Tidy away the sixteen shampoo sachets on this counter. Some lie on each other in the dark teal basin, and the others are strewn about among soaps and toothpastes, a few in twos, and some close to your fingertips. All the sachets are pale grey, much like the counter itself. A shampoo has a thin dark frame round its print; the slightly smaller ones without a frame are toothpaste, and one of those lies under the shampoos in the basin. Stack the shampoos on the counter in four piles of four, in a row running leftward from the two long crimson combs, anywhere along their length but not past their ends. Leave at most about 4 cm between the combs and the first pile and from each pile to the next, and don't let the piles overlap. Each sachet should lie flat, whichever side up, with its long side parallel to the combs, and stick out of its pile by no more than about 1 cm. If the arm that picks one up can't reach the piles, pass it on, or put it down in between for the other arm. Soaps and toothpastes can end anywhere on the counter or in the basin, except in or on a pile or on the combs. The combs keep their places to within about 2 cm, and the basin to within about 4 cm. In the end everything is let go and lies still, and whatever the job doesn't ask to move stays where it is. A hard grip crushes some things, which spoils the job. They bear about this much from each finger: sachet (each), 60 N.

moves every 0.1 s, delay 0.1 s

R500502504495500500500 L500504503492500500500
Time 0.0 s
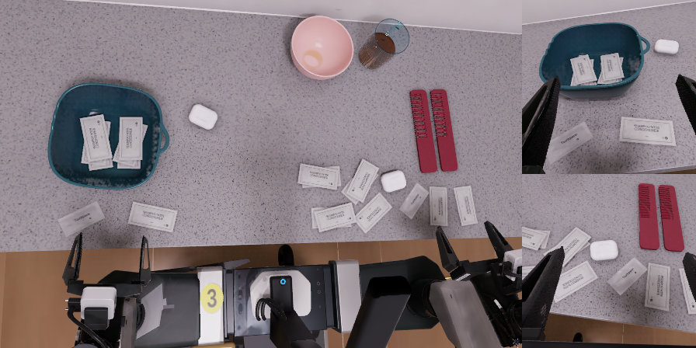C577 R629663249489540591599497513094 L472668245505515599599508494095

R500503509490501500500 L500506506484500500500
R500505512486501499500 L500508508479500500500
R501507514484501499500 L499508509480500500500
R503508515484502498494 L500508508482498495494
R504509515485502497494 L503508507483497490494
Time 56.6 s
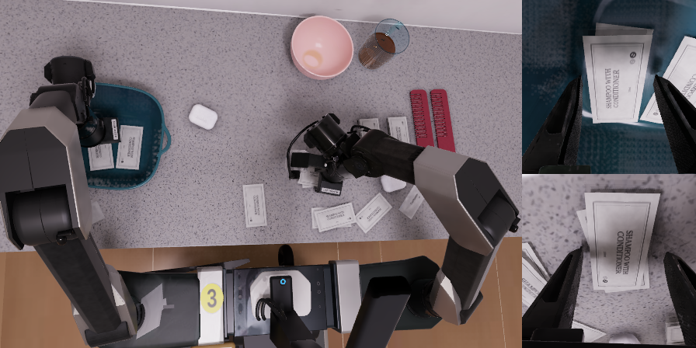C577 R575710279499600500515500599064 L455709294499600501599500516058

R500507498 L499509498
R500505498 L499506498
R500503498 L499505497
R500502499 L499504497
R500502499 L499504497
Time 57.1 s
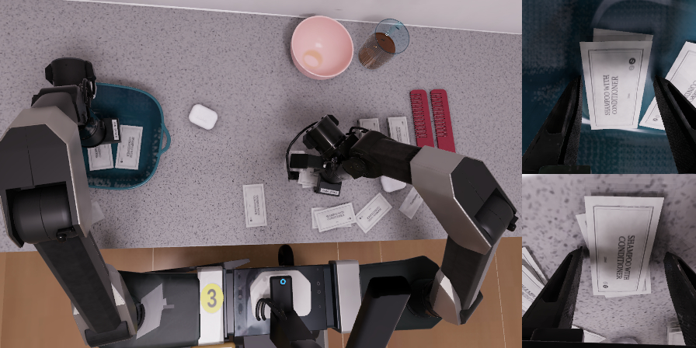C577 R575711279499600500515500599064 L455711295500600502599500516058

L499504497
L499504497
L499504497
L499504497
L499504497
R500500499500500500473 L499505497498499500478
R500500500500500500473 L499505497498499500478
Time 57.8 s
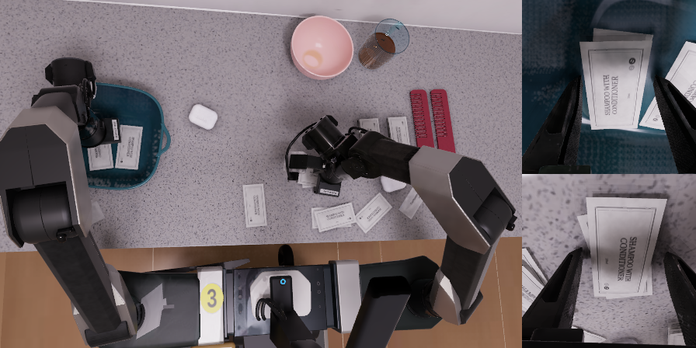C577 R575712278500600500515500599052 L455711294500600501599500516049

R500500500500500500485 L499503499499500500488
R500500500500500500492 L499502499500500500492
R500500500500500500492 L500502499500499500492
R500500500500500500492 L499502499499499500492
hold
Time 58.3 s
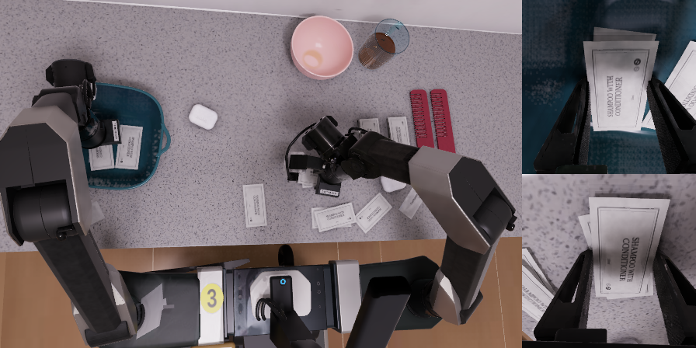C577 R575712278500600500515500599046 L455711294500600501599500516046

hold
hold
hold
R500495500 L500492500
R500489501 L501483500
R502485503500506500490 L509472498501500500475
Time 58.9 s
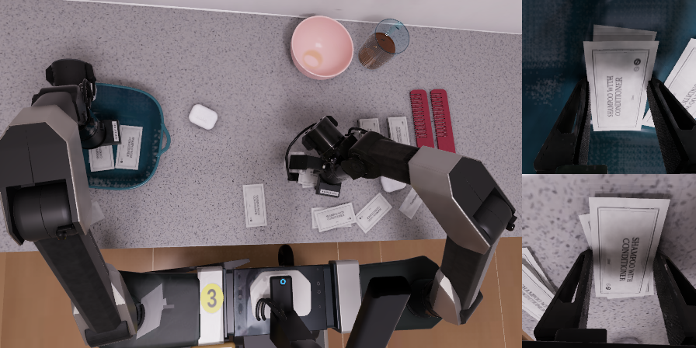C577 R575711278501600499515501599046 L455711292500600497599500517046

R503482508501511500490 L516464499503501500490
R502488506501507500490 L514473501503502500490
R503492507501508501490 L516477501503502501490
R506494508500513500490 L522477496
R507494511500515500490 L529472494503502500490
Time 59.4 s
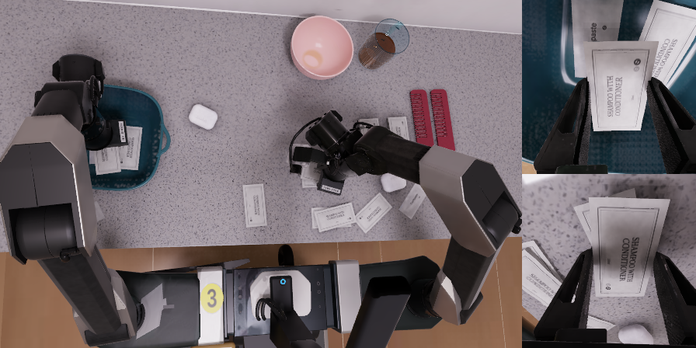C577 R576706280501600499530501595046 L463700289500600497599500517046

R506495511501515500490 L530471495503502500490
R506496511501514500490 L531476493502502500490
R507497511500514500490 L532479493503503500490
R507498511500515500490 L534484491503503500490
R507499510500515500490 L535487490502503500490
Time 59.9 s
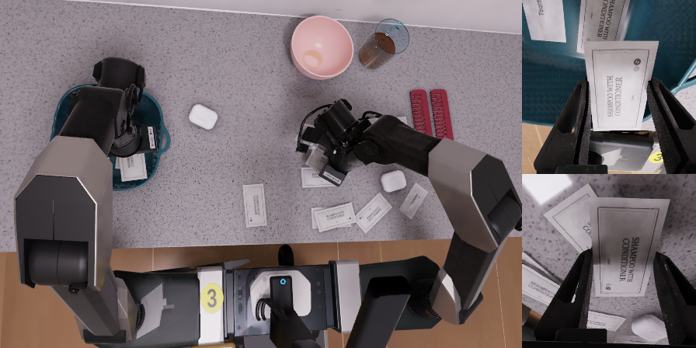C577 R579704285500600500553500585046 L477691286501600500599499516046

R507499510500514500490 L536491488501503500490
R507499510500514500490 L536494488
R507500510500514500490 L536497488501503500490
R507500510500514500490 L536498488502503500490
R507500510500515500490 L536501488502503500490
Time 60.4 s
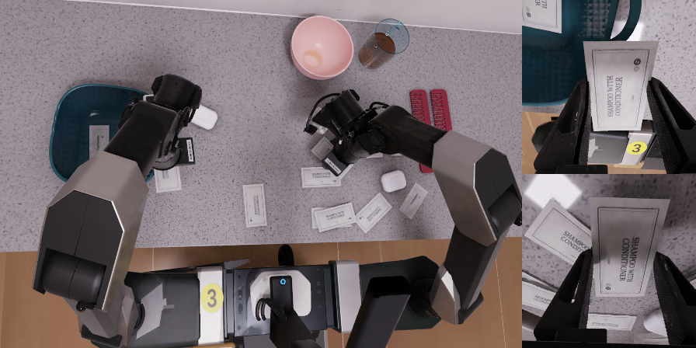C577 R581704289500600501572499570046 L494690279500600499599500515046

R508499510500515500490 L536503488501503499490
R508499510499514500490 L535506489
R507500510499514500490 L535508489
R507501511500515500490 L534509488501503500490
R507501510500514500490 L534510488501503500490
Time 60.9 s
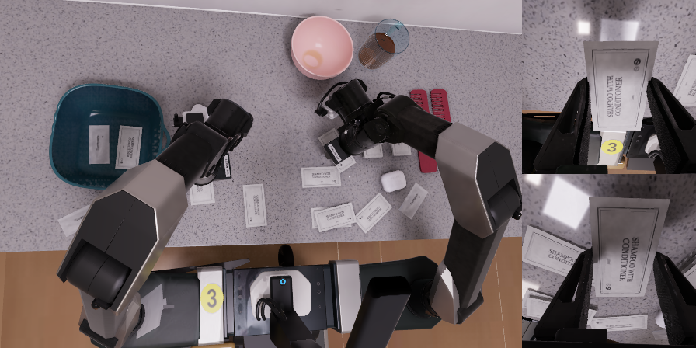C577 R584704293500600500587500549046 L510694274500600500599500513046

R507501510500514500490 L534511488
R507501510500515500490 L534511489501503500490
R507502510500515500490 L535510489501503499490
R507502510500514500490 L535510489501503499490
R507504509500514500490 L534510491501502499490
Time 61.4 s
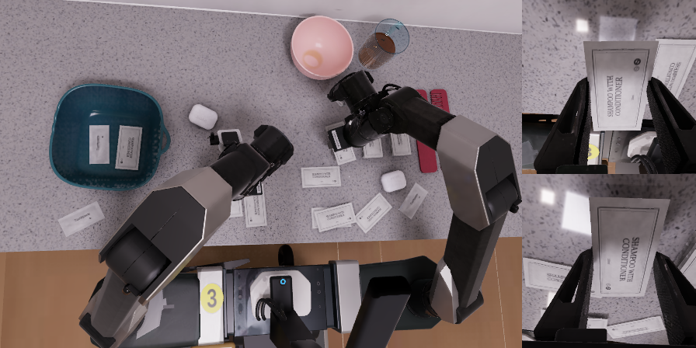C577 R587705298500600501596499527046 L525701267499600499599501511046

R507505508500513500490 L531509492
R505504506500509500490 L522506495
R503505505500507500490 L517506496502502499490
R502507505500506501490 L515506498
R502507504500505501490 L514506497
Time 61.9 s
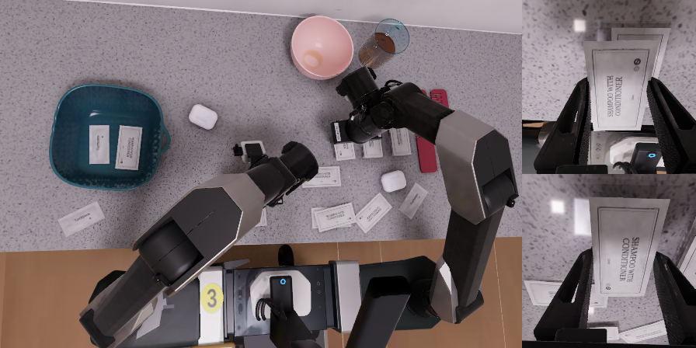C577 R589708300501600500599500512046 L534706264499600499600501509046

R502506503500503500490 L510506499
R502506501 L507505500
R502506501 L505504500
R502505500 L504503500
R502504501 L503504500
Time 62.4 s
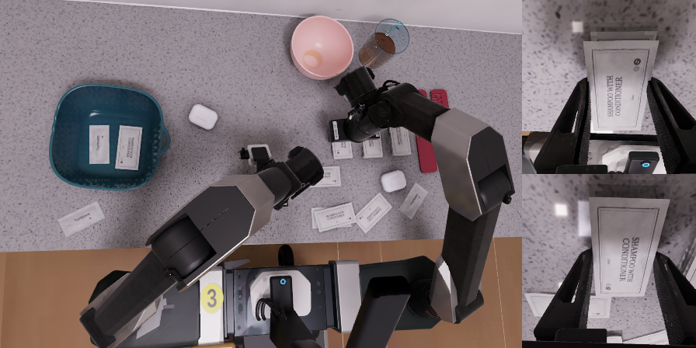C577 R589710301500600500599500510046 L537710264500600500600500509046

R502505500 L502504500
R502505501 L501504500
R502503500
R502501500 L502498501
R502501500 L503496501
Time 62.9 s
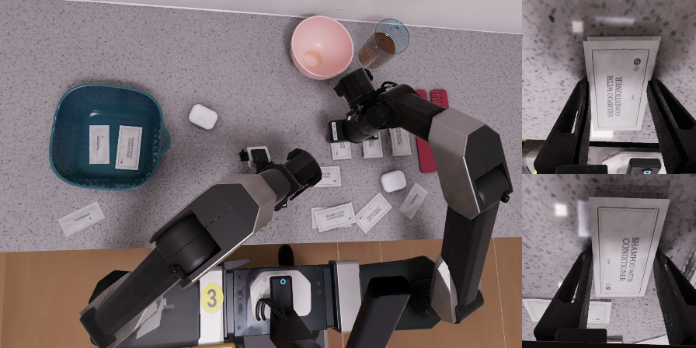C577 R589712301500600500599500510046 L537712264500600499600500509046

R502500501 L502496501
R502500501 L502497502
L503496502
L502497501
L501498500
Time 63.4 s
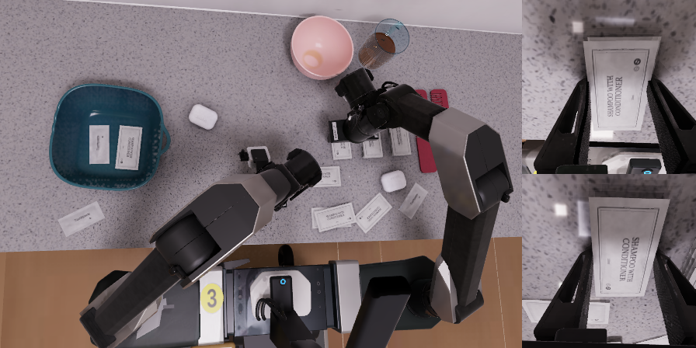C577 R589712301500600500600500510046 L537712264499600500600501509046

L501498500
hold
hold
hold
R500499500500501500514 L500499500500500500514
R500499500500501500514 L500498500500500500514
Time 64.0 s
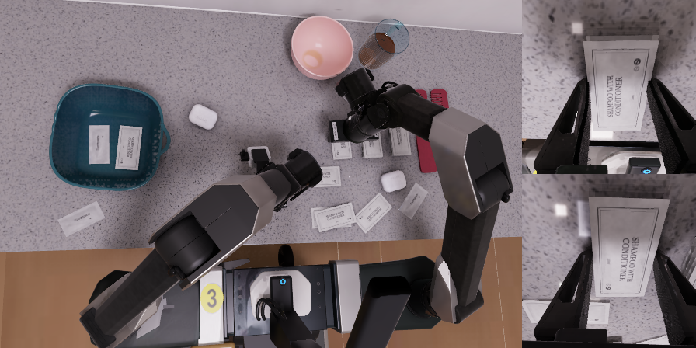C577 R589712301500600500600500509049 L537712264500600500600500509047

R500492499500499500510 L499490501500501499511
R499485499500497500500 L498481501
R497482497501491500500 L490476506
R494484495501485501500 L481476510
R494489492500483500500 L472480513500500500500
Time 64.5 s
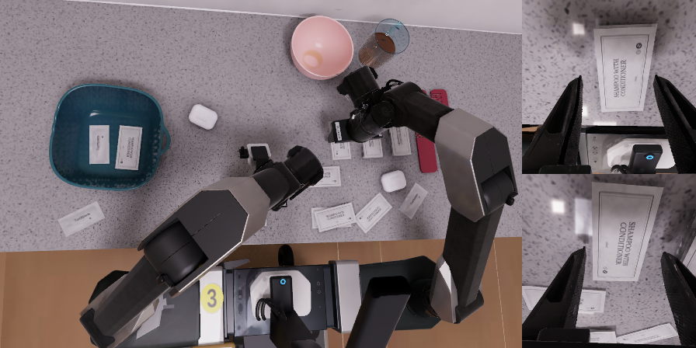C577 R590707300500600500598500519059 L534704265500600501600500507058

R493492490500483500500 L469483514
R493495490500483500500 L468486513500500500500
R494496489500483500500 L468488512499501500500
R494497489500483500500 L467488512
R493497490500483500500 L467488513
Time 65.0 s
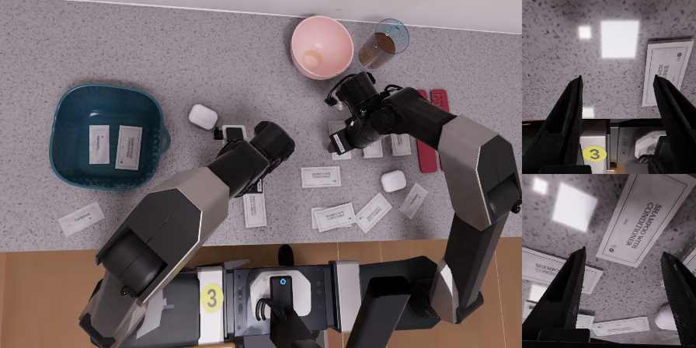C577 R587705295500600499588500548059 L519696272500600501600499503058

R493498490501483500505 L467488513500500500500
R493498490501483500505 L468488512
R493498489500483500500 L467488512499500500500
R493498490500483500500 L467489513
R493499490500483500500 L467491515500499500500
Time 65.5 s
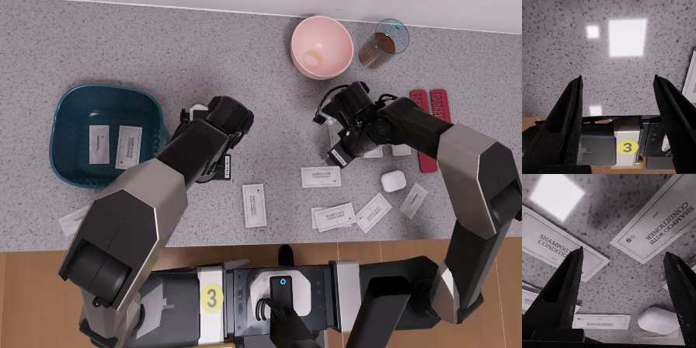C577 R585705291501600499570500572063 L503691277499600500600501500058

R493499490500483501500 L467493514
R493499490500483501500 L466495514500500499500
R494499490501483500500 L466497514
R493499490501483500500 L466499514500499500500
R493499489500483500500 L466501514
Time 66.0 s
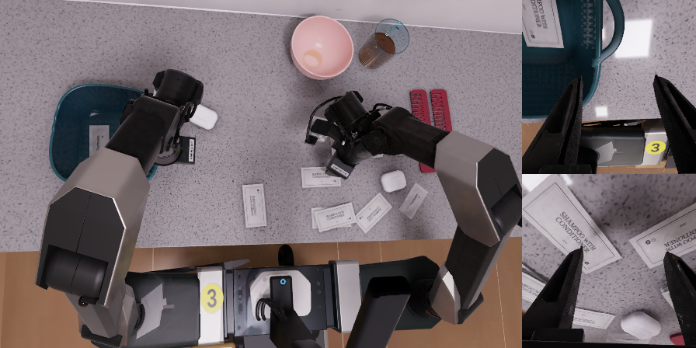C577 R582705286500600500545500589063 L488688284500600501600500498058

R493500489500483500505 L467507513500500500500
R494501490500483500505 L468513513
R494501490500483500500 L472522511
R493501490500483500500 L476528508499500499500
R493503490500483500500 L482532504
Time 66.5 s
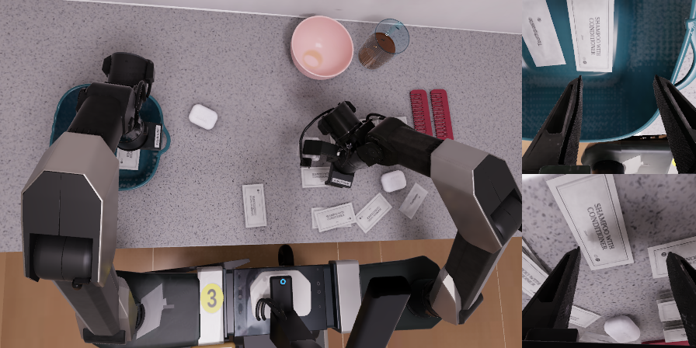C577 R580706282501600499517501599068 L474695291500600502600500495058

R494504491500484500500 L487530502
R496503493501489500500 L492522500498500500500
R496505494501491500500 L495518499
R496507494500491500500 L496517500
R497508494500492500500 L496517499
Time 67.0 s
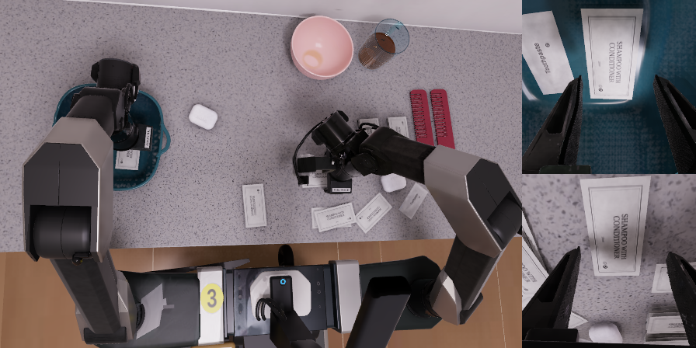C577 R578708279500600500497500600068 L471705292500600502600500495058

R498508496500496500500 L497515498
R499508497 L497512498
R499507498 L498510499
R499506498 L498509499
R499506499 L499509498
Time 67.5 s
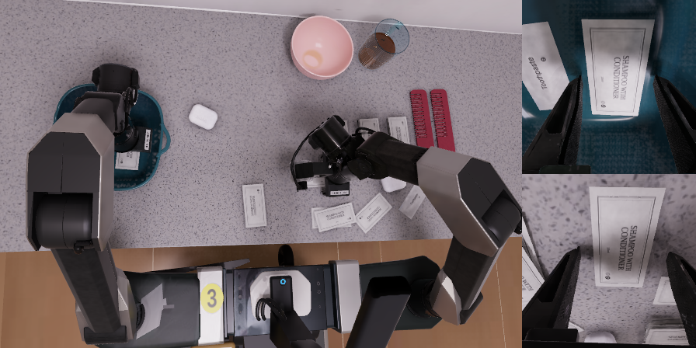C577 R577711278500600500494500600068 L470710292500600501600500495058

R499506499 L499509498
R499506499 L499509498
R499504499 L499508497
R499502499 L499507496
L499507496
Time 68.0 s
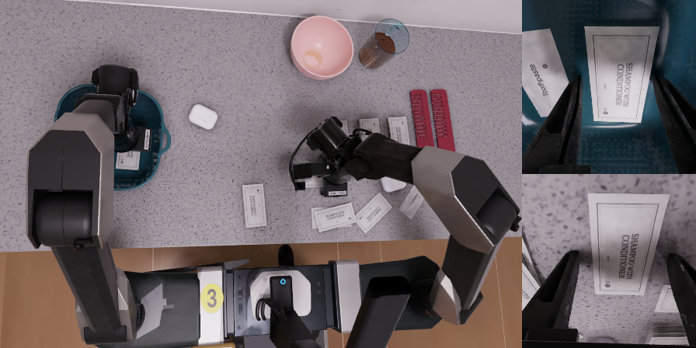C577 R577713278500600500494500600068 L470711293500600503600500496058

L500507496
L500507496
L500507496
L500506496
L500506496
R500500499500499500469 L500507496
R500500499500499500469 L500508496
R500500501500500500482 L500508496498501500479
R500500501500500500491 L500508496498501500479
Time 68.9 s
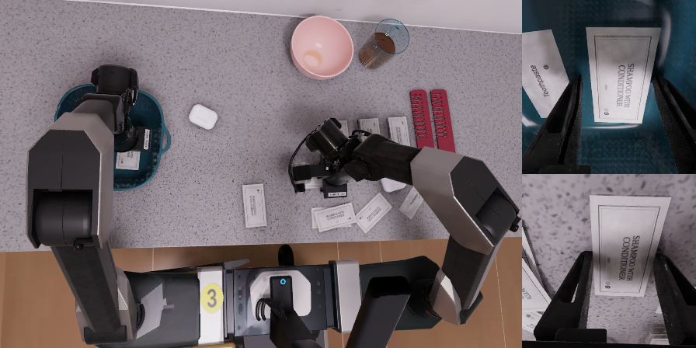C577 R577713278500600500492500600046 L470711293500600503600500495049

R501500501500500500492 L500506496497500500488
R501500501500500500492 L500505496498500499492
L500504497498500500492
L501504496498500500492
L500504496
L501504496
L501504496
L500504496
R500493500 L501495496498500500475
R500485501 L501485495
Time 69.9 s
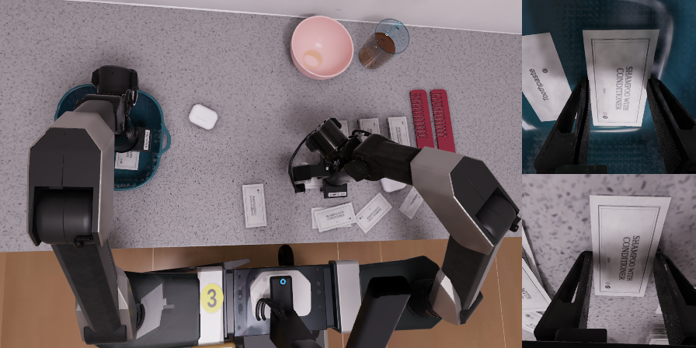C577 R577713277501600500492500600046 L469712292500600502600501495046

R502483504500506500490 L504471496
R502483508501511501490 L507461501502499499490
R503486508501511501490 L509461504504499499490
R504489508501513501490 L513464500503499500490
R504492509500516501490 L518464497502499500490
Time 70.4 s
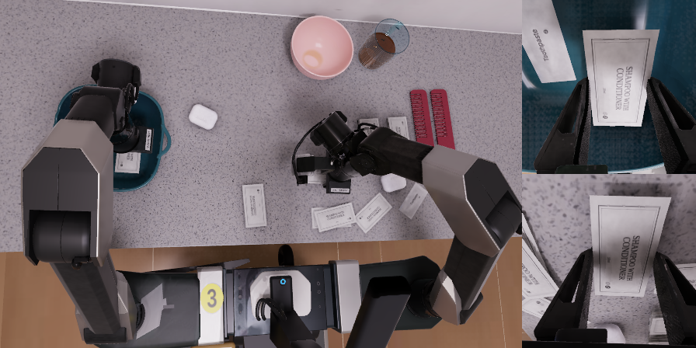C577 R578707280501600500507500600046 L473699289500600498600500497046

R503494507500511500490 L514473499
R504495507500511500490 L518479497503499500490
R505496508500516500490 L525483491
R506497510500518500490 L533486488
R506497510500517500490 L534489489502500500490
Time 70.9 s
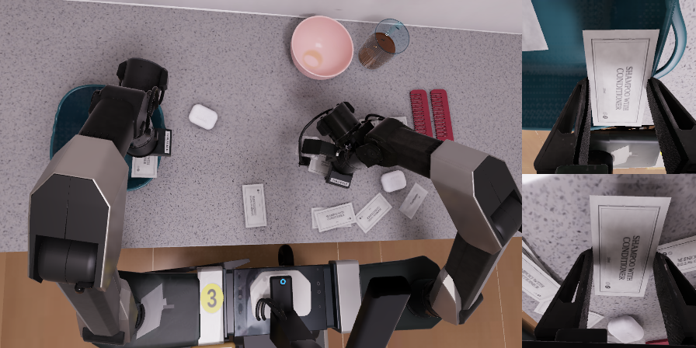C577 R580705284501600500532500595046 L484690285500600499600500499046

R506497510500517500490 L534495487
R506498510500518501490 L534498486501500500490
R506498510500518501490 L534500486
R506498510500518500490 L535501487502500499490
R505499511500517500490 L534505486
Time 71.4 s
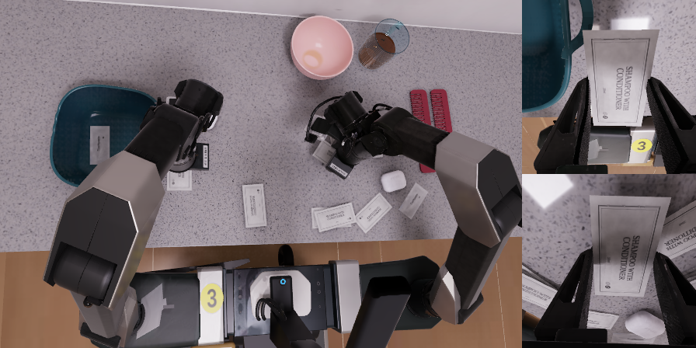C577 R583704288500600500559499580046 L500690278500600499600500503046

R506499511500517500490 L533507486501500500490
R506499510500518500490 L532509486
R506499510500518501490 L533510487501500500490
R506499510500517501490 L533510487
R507499510499518500490 L533510486500500499490
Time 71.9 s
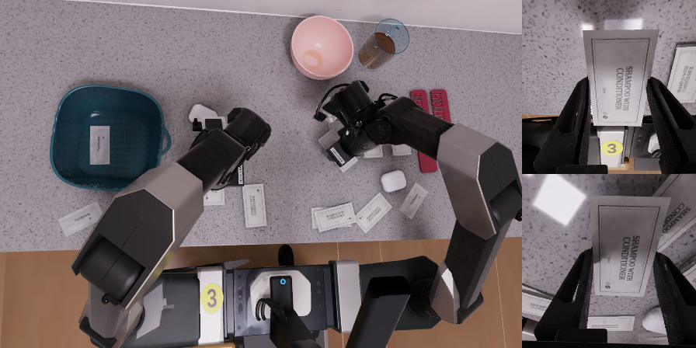C577 R585705293500600501581499559046 L516695272500600500600500505046

R506500510499518500490 L533510487
R505501510500517500490 L533510488501499499490
R506501509500517500490 L533510488
R506501508500516500490 L530509490
R504500506500511500490 L521505494
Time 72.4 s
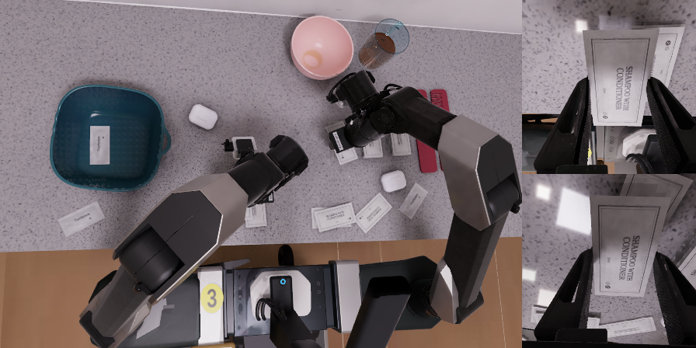C577 R588705298501600500595499532046 L531702264500600499600500506046

R503502505500510501490 L516505496501499499490
R503504506500512501490 L514506497
R504504506500512500490 L514506498
R502505505500509500490 L509506499
R501505503500506500490 L506505501
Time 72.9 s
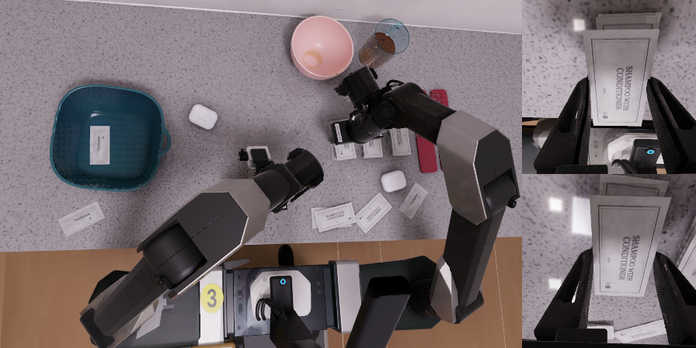C577 R589707300501600500599499515046 L536706262500600499600500507046

R501505503500504501490 L504505501
R501504502500503501490 L503504501
R501505501 L502504500
R501506499 L501505501
R501506499 L501505501
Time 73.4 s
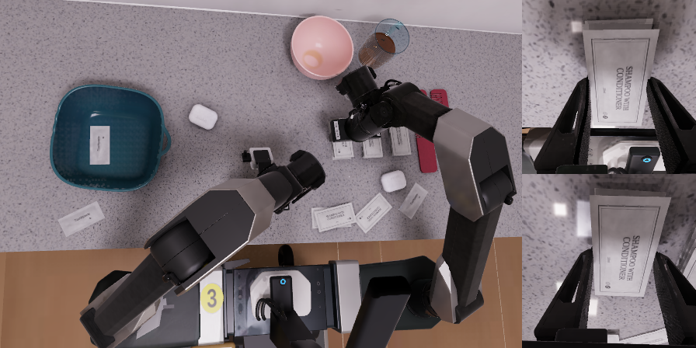C577 R589710301500600500599500512046 L538709262501600499600499507046

R501503499 L500502501
L500499502
L501497502
L501497502
L501497502
L501497502
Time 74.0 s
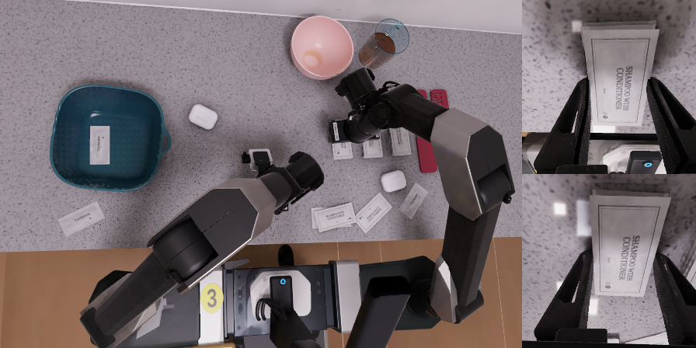C577 R589711300500600500599500511046 L538710262500600499600500507046

L501497502
L500498501
L500498501
hold
R500499501500501500514 L500499500500499500514
R500498500500501500514 L500499500500500500514
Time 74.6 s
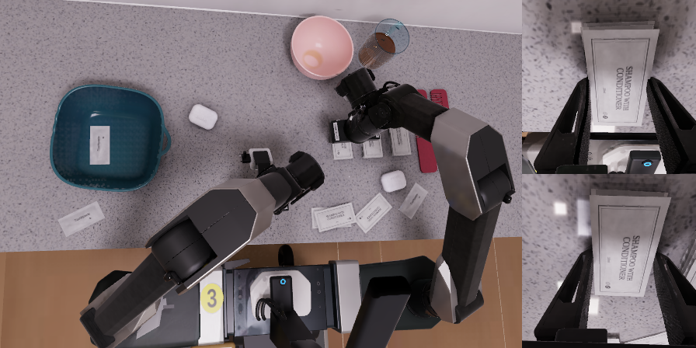C577 R589711300500600500599500511049 L538710262501600500600499508047

R498490499500500500511 L500493500500500500515
R496481498 L500487500500500500506
R485480492 L495481500501500500507
R476484485 L489478499501501500505
R470491479 L482480498500501500506
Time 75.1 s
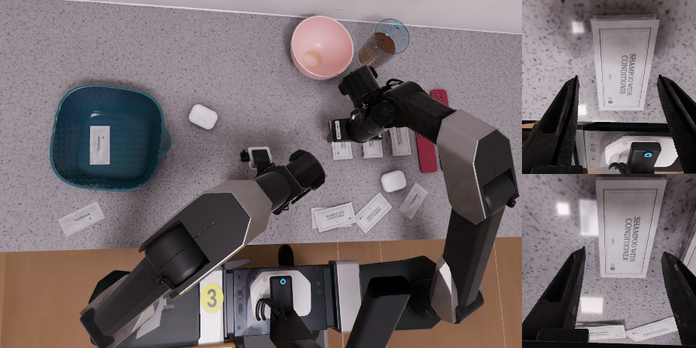C577 R586706298500600499600500508060 L536704262500600500600500507066

R470496478 L478484498
R470498477500499499505 L474489497499500500507
R470499476500499499505 L474490496499500500505
R470500476500499500505 L473491496500500500507
R471500477 L474491496500500500505
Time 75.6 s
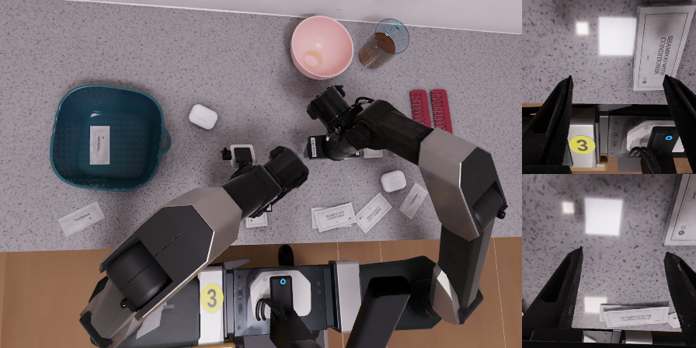C577 R572704287499600500600501507065 L524697261500600501600500505076

R471501478 L474491496500500500506
R470501478 L474491496
R470500477 L473490496499500500507
R470500477 L474491496499500500505
R470500477500499499505 L474491496499500500507
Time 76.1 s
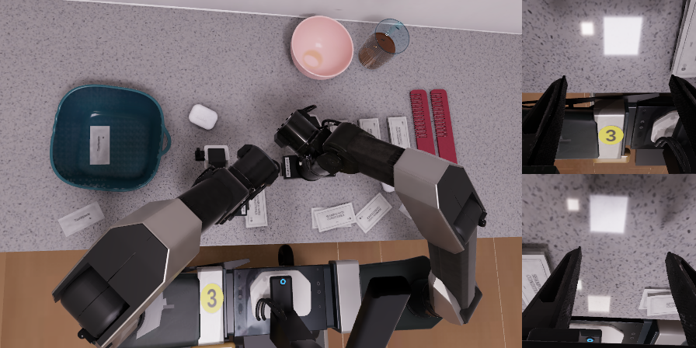C577 R558704277499600500600501507066 L512693260500600501600500504086

R470501477500499499505 L474491495499500500505
R470501477 L474491496500500500506
R470501477 L475491496
R471505478 L478492496
R475508480 L482494497
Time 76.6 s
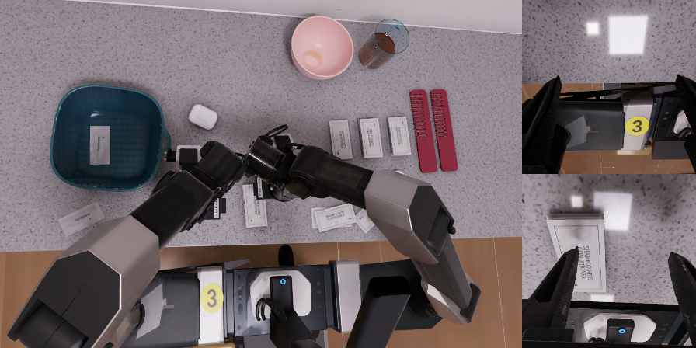C577 R544704267499600500600501507071 L500688258500600502600500502093

R484507486 L488497498
R489510490 L490497497
R491511493 L491497497
R492512493 L492497498
R494511496 L493498498499500500500
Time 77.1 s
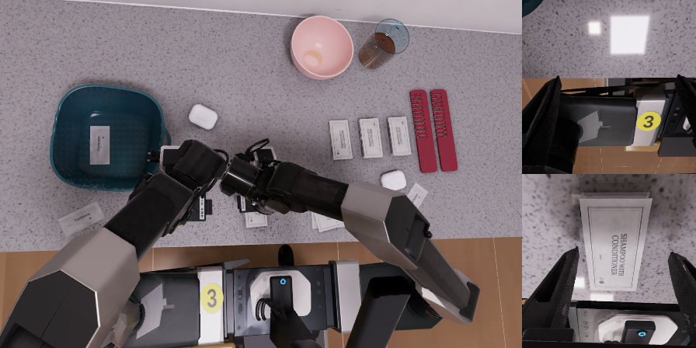C577 R539709262501600499600500507071 L495687258500600502600500503093

R496509498 L494499498
R498508499 L494499498
R500508498 L495499498
R500508498 L495499498
R500508498 L495499498
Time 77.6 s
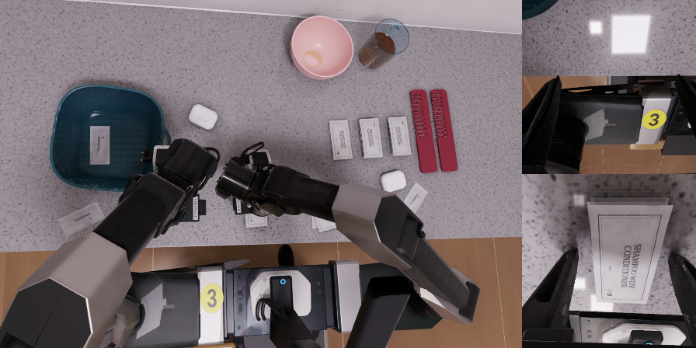C577 R537712262500600500600500507071 L492686257500600501600500502093

R500507499 L495499498
R500506499 L497499498
R500505499
R500505499
R500505498
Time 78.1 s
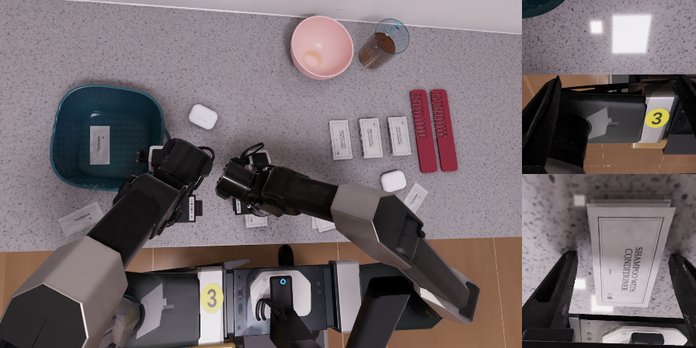C577 R537713262499600500600501507071 L491685257500600501600500503093

R500505499
R500505499
R500505499
R500505499
R500505499500500499464
R500505499500500499464
R502505498500500499478
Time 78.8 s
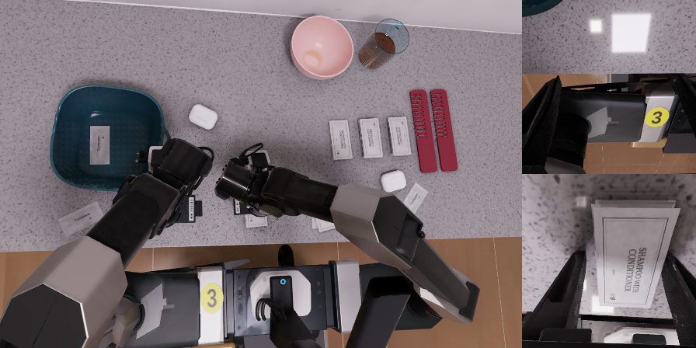C577 R537713262499600500600501508047 L491685257500600501600500503093

R502505498500500499489
R502505498499500499489
R502505498499500498489
R502505498
R502505498
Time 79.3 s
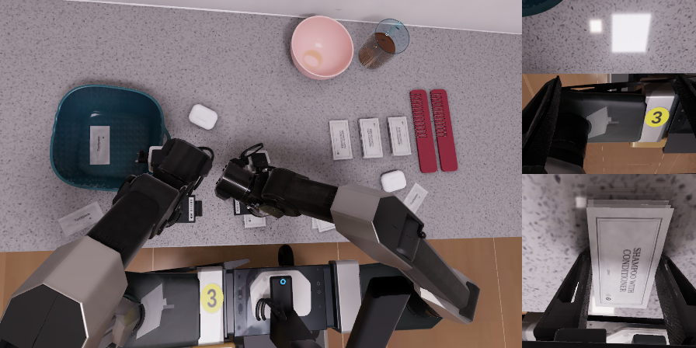C577 R537713262499600501600501507047 L491685257500600501600500503093

R502505498
R502505498
R502496498
R503486499
R509478507
R512472517
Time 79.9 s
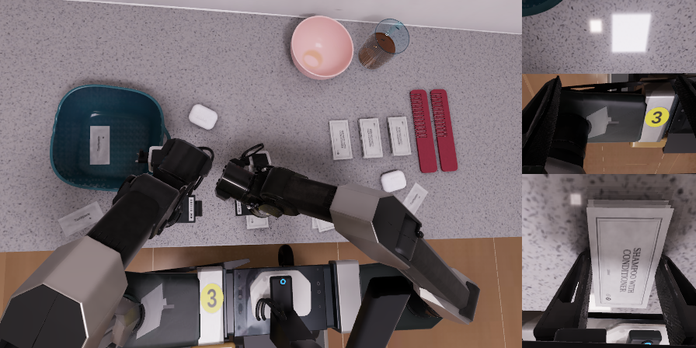C577 R539711261502600499600498508047 L491685257500600501600500503093

R517476525
R521484529
R524491529
R524494529
R523494529
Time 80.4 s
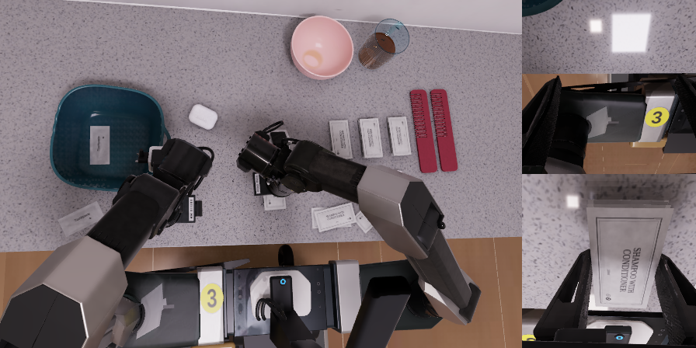C577 R549706274502600499600498509047 L491685257500600501600500503093

R523494529
R523495528
R523495528
R523495528
R523495529
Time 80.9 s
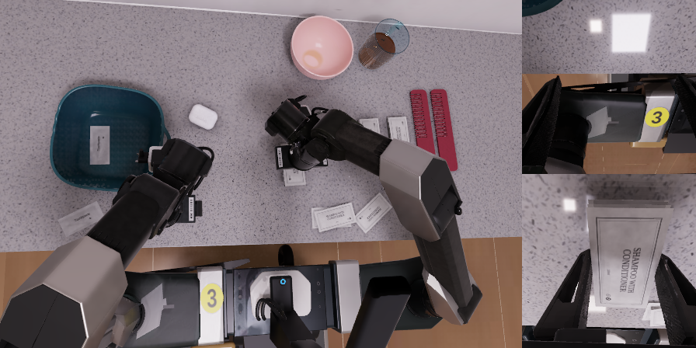C577 R560706287502600499600498508047 L491685257500600501600500503093

R522496529
R520497525
R514498517
R510500513
R509502511
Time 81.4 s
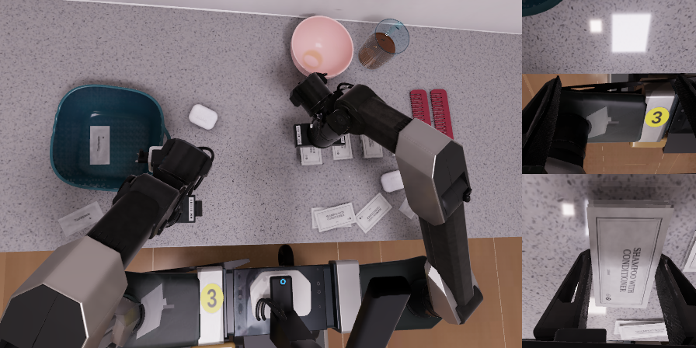C577 R568706297501600500600499508047 L491685257500600501600500503093

R508503510
R505504507
R502505504
R501505502
R501504502
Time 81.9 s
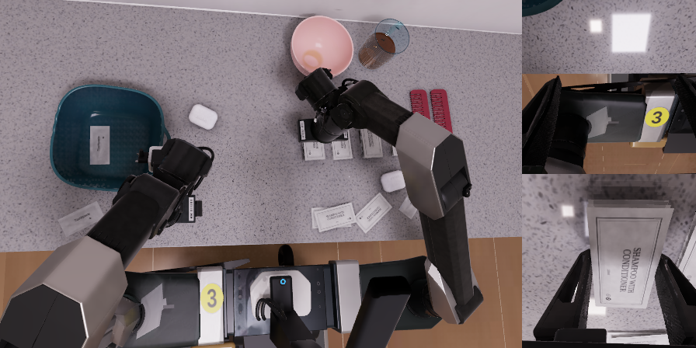C577 R571710299501600500600499507047 L491685257500600501600500503093

R500503502
R500504501
R500503501
hold
R500498501
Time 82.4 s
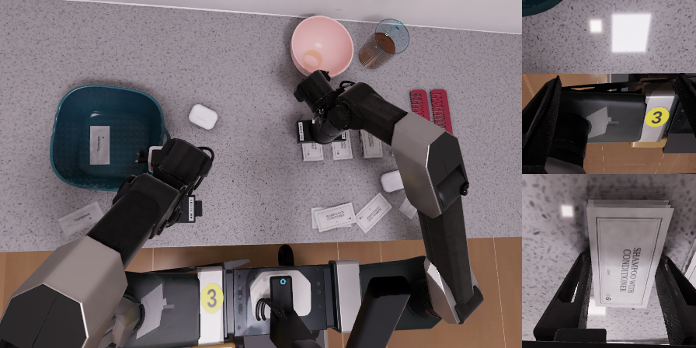C577 R571713300501600500600499507047 L491685257500600501600500503093

R500497501
R500497501
R500497501
R500497501
R500497501
R500498500
R500498501
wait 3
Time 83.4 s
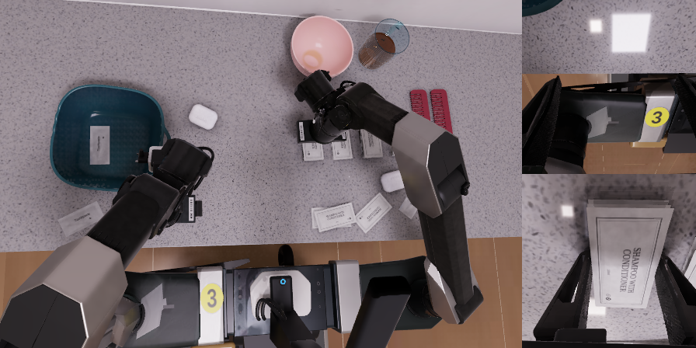C577 R571713300501600500600499508047 L491685257500600501600500503093

hold
R499499500500501500514
R499498500500501500513
R500490498500501500510
R501482497500502500500
R502480490501510501500
